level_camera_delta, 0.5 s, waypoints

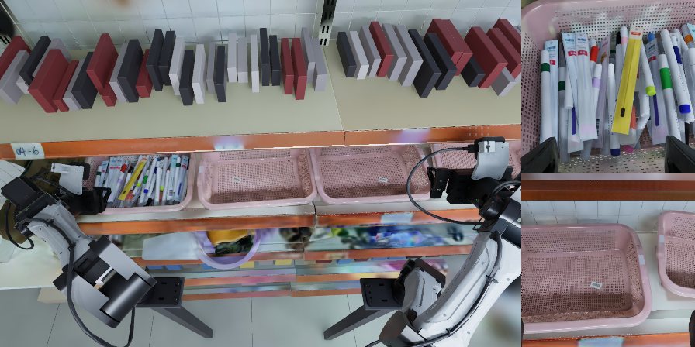R 416 554 366, 1 52 85, 100 -3 1, 98. L -459 714 411, 5 65 76, 100 -3 -5, 65. Camera 867, -1 84 55, 100 1 0

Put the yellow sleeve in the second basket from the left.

L500495502502502501499
